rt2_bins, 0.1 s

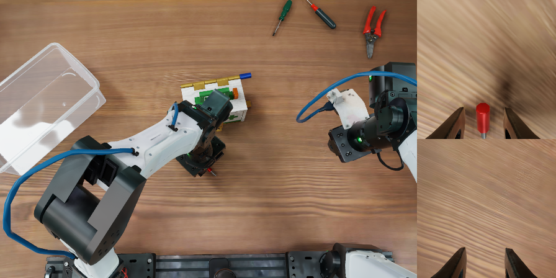R 254 -254 146, 16 7 -98, 37 -93 0, 30. L 243 31 17, -11 -13 -99, 68 -73 2, 29. Camera 62 27 786, 31 0 -95, -2 -100 0

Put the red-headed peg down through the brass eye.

0 128 128 128 128 128 128 173 128 128 128 128 128 128 173
